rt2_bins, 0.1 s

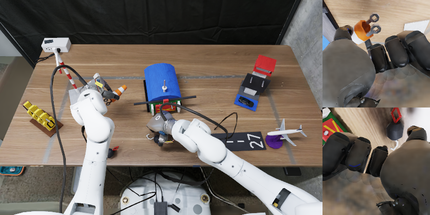R 390 41 55, 7 -23 -97, -91 -42 3, 53, tips -87 -132 225, -83 -196 225, -38 -138 130, -17 -140 127, 0 -150 119. L 535 223 152, 8 -29 -95, 71 68 -15, 31, tips -56 151 219, -58 194 220, -22 148 125, -2 150 121, 15 159 110. Camera 22 35 869, 53 -1 -85, -2 -100 0

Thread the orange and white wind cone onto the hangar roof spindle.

0 130 115 132 123 120 132 104 128 128 128 128 128 128 128 128 128 128 128 128 128 128 128 135 110 137 130 126 113 255 128 128 128 128 128 128 128 128 128 128 128 128 128 128 128
